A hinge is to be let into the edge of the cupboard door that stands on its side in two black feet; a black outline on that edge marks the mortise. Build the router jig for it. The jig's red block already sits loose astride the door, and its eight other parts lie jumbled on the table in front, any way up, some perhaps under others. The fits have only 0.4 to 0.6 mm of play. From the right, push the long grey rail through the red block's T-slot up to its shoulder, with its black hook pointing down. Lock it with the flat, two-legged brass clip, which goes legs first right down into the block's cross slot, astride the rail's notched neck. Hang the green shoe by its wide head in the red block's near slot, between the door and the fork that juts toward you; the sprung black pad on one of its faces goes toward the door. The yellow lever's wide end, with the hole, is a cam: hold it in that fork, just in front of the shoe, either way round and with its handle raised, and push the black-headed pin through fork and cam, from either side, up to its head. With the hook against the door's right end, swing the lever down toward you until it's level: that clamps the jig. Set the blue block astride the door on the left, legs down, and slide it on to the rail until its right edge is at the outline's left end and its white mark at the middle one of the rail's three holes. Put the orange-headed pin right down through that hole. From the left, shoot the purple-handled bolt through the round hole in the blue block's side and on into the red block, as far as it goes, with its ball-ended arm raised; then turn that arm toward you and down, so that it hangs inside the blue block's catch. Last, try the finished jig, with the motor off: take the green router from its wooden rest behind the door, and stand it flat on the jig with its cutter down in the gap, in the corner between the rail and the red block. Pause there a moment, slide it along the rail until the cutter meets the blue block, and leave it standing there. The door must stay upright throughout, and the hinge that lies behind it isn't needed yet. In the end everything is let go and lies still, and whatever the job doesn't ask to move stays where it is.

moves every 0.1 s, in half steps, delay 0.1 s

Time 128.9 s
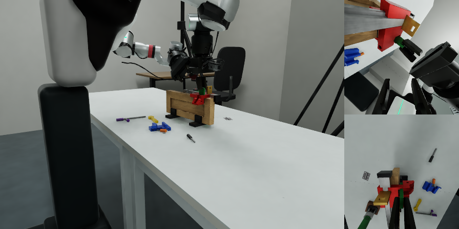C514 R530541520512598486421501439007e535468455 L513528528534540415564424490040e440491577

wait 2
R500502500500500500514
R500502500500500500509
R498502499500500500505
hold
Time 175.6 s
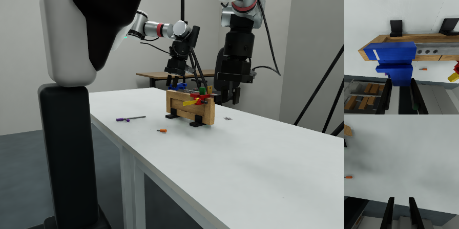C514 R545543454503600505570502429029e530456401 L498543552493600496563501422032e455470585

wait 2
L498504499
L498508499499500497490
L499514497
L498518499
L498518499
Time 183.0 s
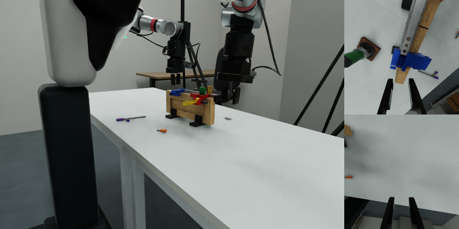C514 R545543454503600505570502429029e530456401 L503543567512598487437497422027e448461593

L502514515500536493500e480510507
L502522508500526496500e487518502
L503524499499514497500
L505524496498506499500
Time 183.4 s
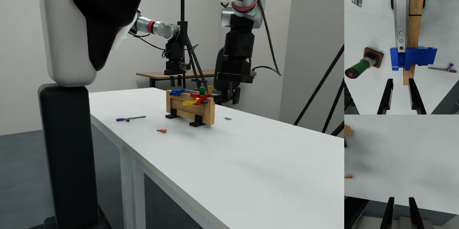C514 R545543454503600505570502429029e530456401 L504546570513598485423500436027e445462594

L503518495
L500510496
L501504498
hold
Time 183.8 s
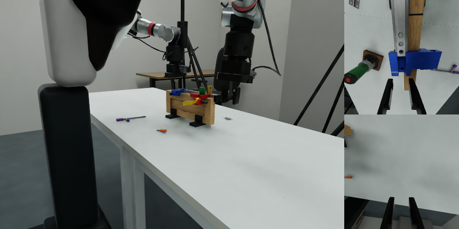C514 R545543454503600505570502429029e530456401 L505548569513598484422500437027e445464594

hold
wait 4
L502502497
L504502493
L512502484
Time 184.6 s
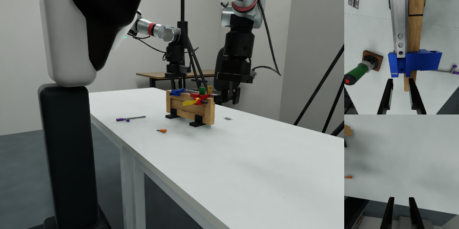C514 R545543454503600505570502429029e530456401 L505549569513598484422500437027e447464593

L519500476
L527498467
L532498463
L525498470
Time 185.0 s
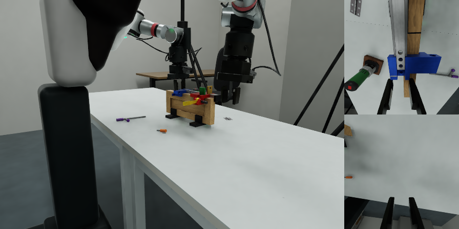C514 R545543454503600505570502429029e530456401 L510549563513598484422500437027e450466590

L517498480
L509498493
L504498498
hold
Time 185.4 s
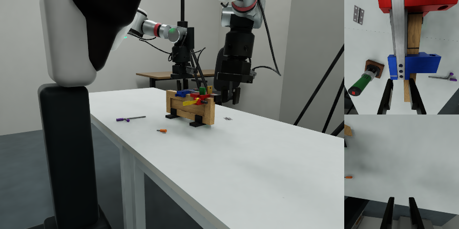C514 R545543454503600505570502429029e530456401 L512549560513598484422500437027e454467588

hold
L501500498
L502500497
L506498494
L507498492
L507500492
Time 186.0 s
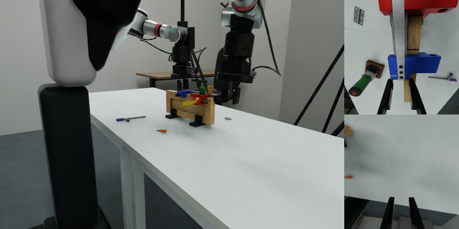C514 R545543454503600505570502429029e530456401 L513549559513598484422500437027e454467587

L506500494
L505500496
hold
hold
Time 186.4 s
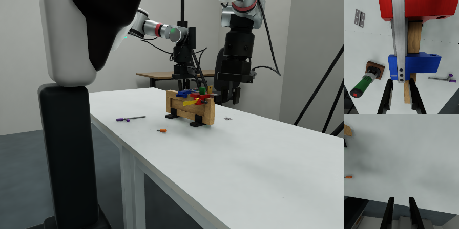C514 R545543454503600505570502429029e530456401 L513549558513598484422500437027e455467587

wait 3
R496500502500504500500 L500498500
R492500505500506500500 L499498502
R474500520501518503500 L494488506
R458502531501528505500 L492480509
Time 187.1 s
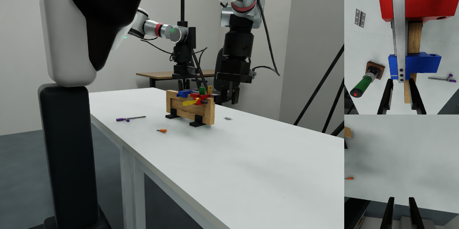C514 R543543456503600504564502423029e530457402 L513548559512598484422500437027e454466587

R439502547500538507500 L483468518500492500500
R426502558498546511500 L473460521502484501500
R418506567501546510500 L457468533501472503500
R415510568499548509500 L441480539500460504500
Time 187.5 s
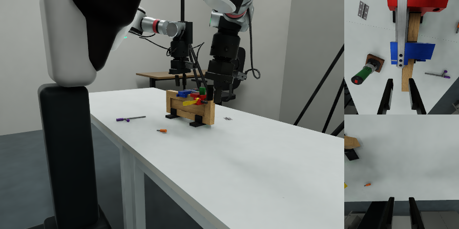C514 R529543467498600504535505406029e530464406 L508541563514598486430499428027e449463592

R412514566499548509500 L427496547502452508500
R413518567501546510500 L425504548502450508500
R414528565501546510500e472574532 L423506547500448507500
R415534563499548509500e463578534 L422504549500446507500e431498522
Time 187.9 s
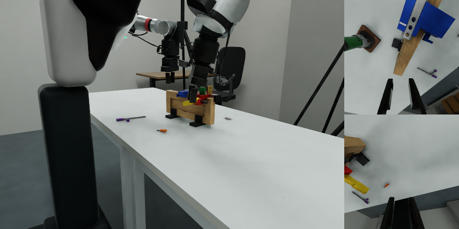C514 R512548481494600505498505400029e527476412 L492541573513599492462497408027e438460598

R418542558500550512500 L423504547500448507500e430498519
R423552554500550512500 L420506548502448508500
R436566545498550511500 L421506546502448508500
R441574539500550512500 L424504545500448507500
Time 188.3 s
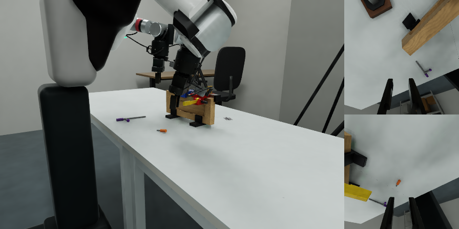C514 R497558493489599508460503408029e518490417 L477542582509600498501498400027e425458601

R457568525499542509500 L434504540500456507500
R467560515498534508500 L447502534501464505500
R483540509500522504500 L468502518501478503500
R490522501501510503500e474514496 L482500510499490502500
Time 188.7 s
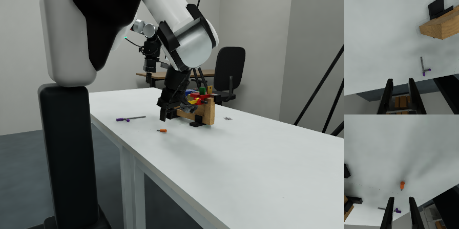C514 R491570498487599511439501421029e509497419 L466543589506600501527499404027e417454603

R497508501 L495500501
hold
hold
hold
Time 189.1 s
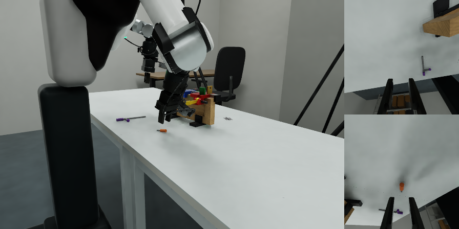C514 R491571498487598512437501422029e506499418 L465543589505600500528498404027e416453603

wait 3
R498508499
R498516499
R497534501499500502500
R497548501
R497542501
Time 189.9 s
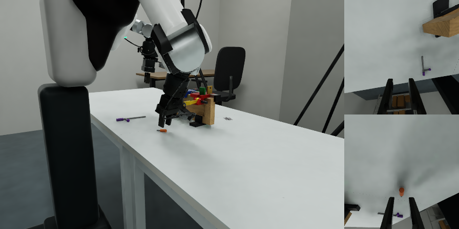C514 R491578498486598511437500422029e505500419 L465543589505600500528498404027e416453603

R497530501
R496516502
R497508501
R497504501
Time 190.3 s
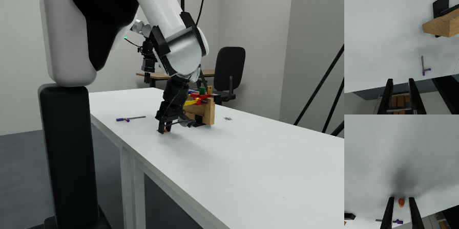C514 R490582498486598511437500422029e504501421 L465543589505600500528498404027e416453603

hold
R497500501500500500477
R499500502500500500477
R497500501500500500488
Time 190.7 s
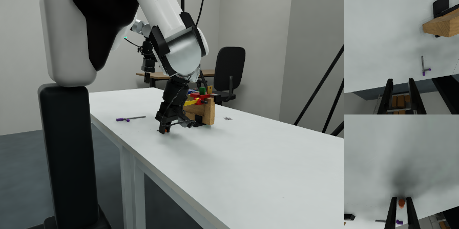C514 R490582498486598511437500422012e504501421 L465543589505600500528498404027e416453603

R500500500500500500495
R500500500500500500495
R500500500500500500495
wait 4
R500494500
R500490500
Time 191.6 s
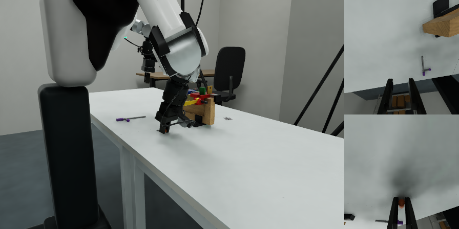C514 R490582498486598511437500422012e504501420 L465543589505600500528498404027e416453603

R500472500
R503454499
R503460502
R503472502
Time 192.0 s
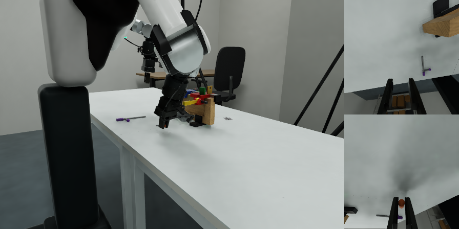C514 R490575498486598511437500422012e505500419 L465543589505600500528498404027e416453603

R502486501
R504494500
R504498500
R504498500
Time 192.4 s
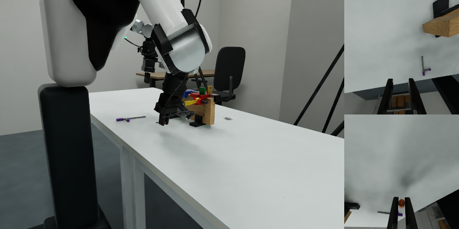C514 R490573498486598511437500422012e506499419 L465543589505600500528498404027e416453603

hold
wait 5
R501494498499498497490 L500498500500498500500
R505490496 L502496501499496502500
R515468490502488489490 L505486499491484507500
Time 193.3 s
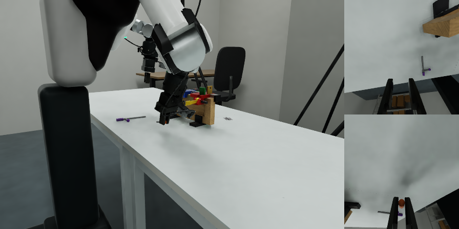C514 R490572498487599510438500422012e507498418 L465543589505600499530498405027e417453603

R524450484502480480490 L510478495487474511500
R534430486504472470490 L517472494483464513500
R539418486504466465490 L522470490478458517500
R542418500507462462490 L529470490477456519500
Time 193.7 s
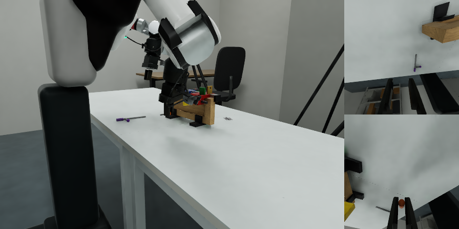C514 R497558494504599512455512412012e513494417 L467537588496599486553490416027e421454602

R543424507505462461490 L533472487478456517500
R542432520505462461490 L536474487478456517500
R540440531505462461490 L539476486477454519500
R537448543505462461490 L544478482477454519500
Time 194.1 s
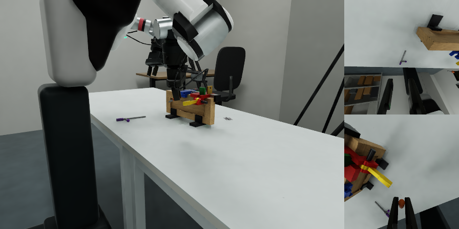C514 R506544497529594519487524404012e521489422 L474532585490594467580488441027e429458600

R534454553507460462490 L545480480477456519500
R529462564507460462490 L547482479475456518500
R529468569505462461490 L549484480475454518500
R525476578504462463490 L550486479477454519500
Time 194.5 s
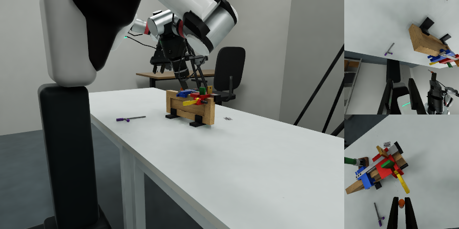C514 R513536510546582534522526406012e526485433 L483528581492585448596493473027e438463597

R522480583504462463490e521476566 L551488477477456519500
R516484594505462461490e514478569 L553488478475456518500
R514488597505460461490 L553490478475456518500e543510475
R507492602504462463490 L554492476477456519500
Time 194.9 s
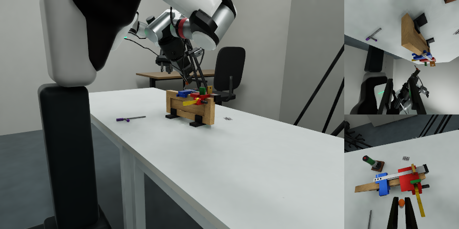C514 R518532528555566551554518418012e529482446 L494526577502574432600505507027e446466592

R506494604505462461490 L552496480478456522500
R498498601505464464490 L553496478477456519500
R496504593503468467490 L553494478477454519500
R494510569503476476490 L547496479475456518500
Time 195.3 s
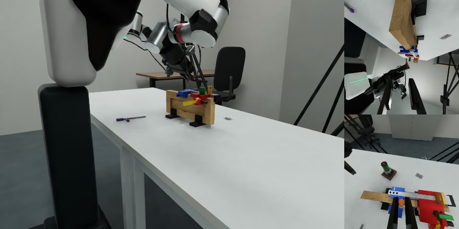C514 R518532549555549567576503435012e527480457 L506525573516563424590523538027e448470590

R496514546502484485490e484512519 L544500482475456518500
R497514521500492493490e487514506 L544500482477456519500
R496510507 L538500483477458519500
R497504501 L530500485480464514500
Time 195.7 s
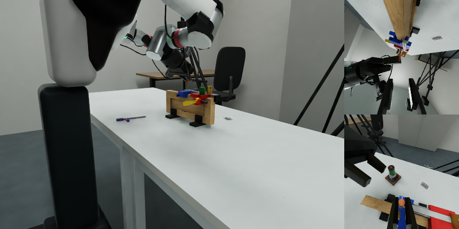C514 R518534555554545571580498441012e525481461 L516524569534553422568543559027e439474591

R497502501 L523500488484470511500
L511500493490482508500
L505500496495492504500
R497502501
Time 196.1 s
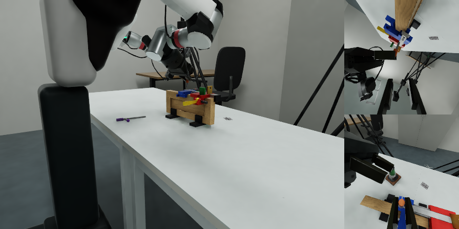C514 R518534555554545571580498441012e525481461 L519524568543549424556551565027e433476592

hold
hold
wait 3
R500502500504500498490
R500502500507500497490
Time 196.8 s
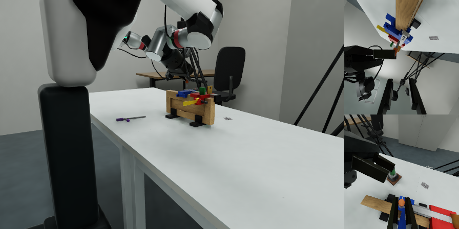C514 R518534555554543572581498441012e524482461 L519524568543549424556552565027e433476592

R499506497511500497490
R503506499517500494490
R504512498515500495490
R504512498512500496490
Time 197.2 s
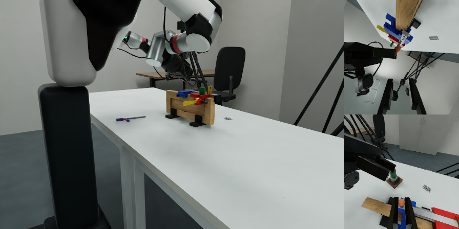C514 R517535555555535576581501441012e523485459 L519524568543549424556552565027e433476592

R504508498507502497490
R502508497
hold
hold
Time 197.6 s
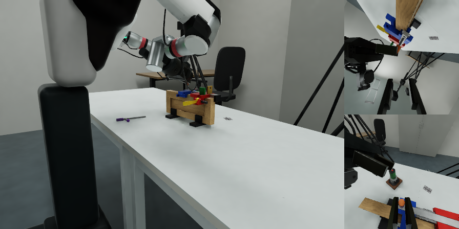C514 R518536555556532577580502441012e522486458 L519524568543549424556552565027e433476592

hold
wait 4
R500502500
R500506500
R500508500
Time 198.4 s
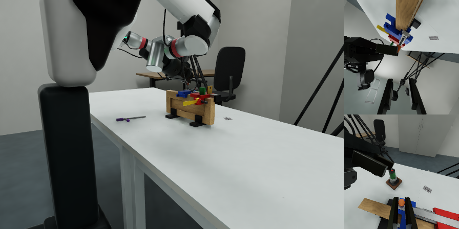C514 R518537555556532576580502440012e522486458 L519524568543549424556552565027e433476592

R499508502
R499504502
hold
hold
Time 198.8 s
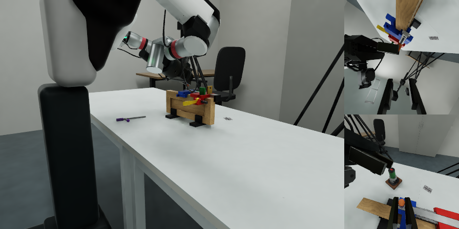C514 R518538555556532576580502440012e522487457 L519524568543549424556552565027e433476592

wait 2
R500502500502500501490
R500504500503500502490
R498508499505500503490
R501512498504500505490
R500512500
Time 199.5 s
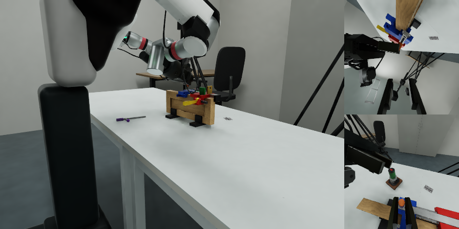C514 R518539555556531577580505440012e521488457 L519524568543549424556552565027e433476592

R498510499
R498510499
R498510499
R497510498
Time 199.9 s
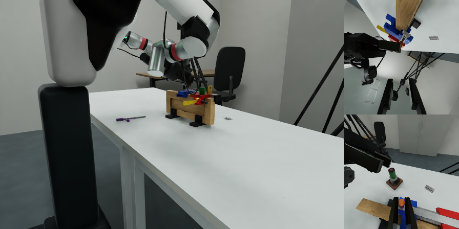C514 R518540555556530577580506440012e521488456 L519524568543549424556552565027e433476592

R497508498
R497508498
R497508498
R497508498
R497508498
R498508496
R498508496
R497508498
R497508498
R498508496
R498508496
R497508498
R497508498
R498508496
R498506496
R497504498500500500490
R497498498502500497490
R497492498503500495490
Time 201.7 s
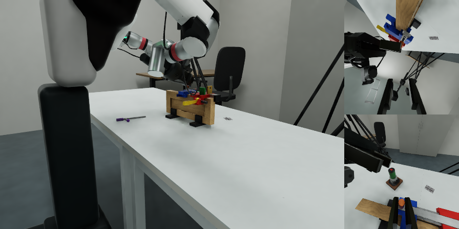C514 R518540555556529578580505440012e521488456 L519524568543549424556552565027e433476592

R498492499
R502492501
R502494501
R502494501
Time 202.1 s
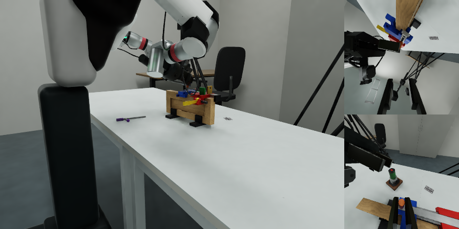C514 R518539555556528578580504440012e521488456 L519524568543549424556552565027e433476592

R502494501
R502494501
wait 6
R500502500501500498490
hold
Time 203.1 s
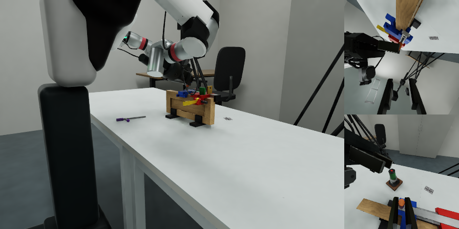C514 R518538555556527578580504440012e521488456 L519524568543549424556552565027e433476592

R497508501498500496490
R497510501
R496510500496500495490
R496510500496500495490
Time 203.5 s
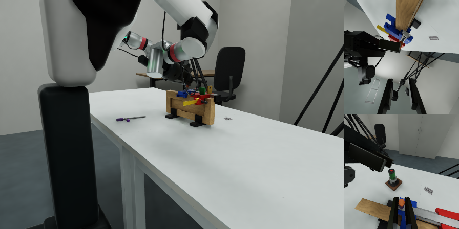C514 R518539555557527577580501440012e520489457 L519524568543549424556552565027e433476592

R497508501
R498506499
R498504499
hold
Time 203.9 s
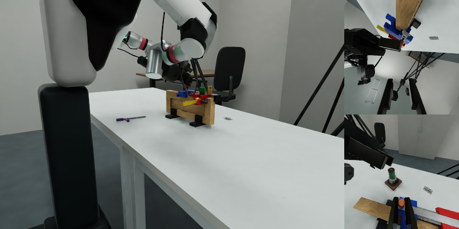C514 R518541555558527577580500440012e519489458 L519524568543549424556552565027e433476592

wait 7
R500502500
R500506500502500501490
R500506500503500502490
R501506498505500503490
R503508499
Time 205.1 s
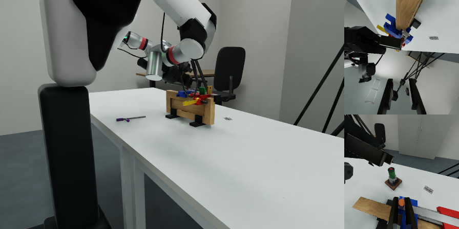C514 R518542555557526578580502440012e519490457 L519524568543549424556552565027e433476592

R502506501501500503490
R500502500
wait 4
R500502500502500501514
R500502500502500501509
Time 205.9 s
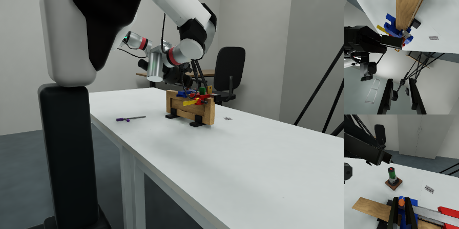C514 R518542555557526578580504440014e519490457 L519524568543549424556552565027e433476592

R501502498500500500506
R504498500
R503498499
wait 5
R499498497 L495502497503504499500
R496498495 L490504497504506498500
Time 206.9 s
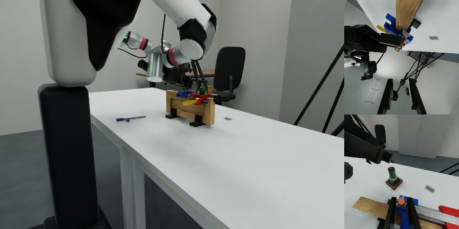C514 R518542555557526578580504440021e519490456 L519524568542549424556551565027e433476592

R487494478499498502500 L475514492510516495500
R480490463496498502500 L461524488517526491500
R489484437490500508500 L445532486523534488500
R496478418485502514500 L436536483527540486500
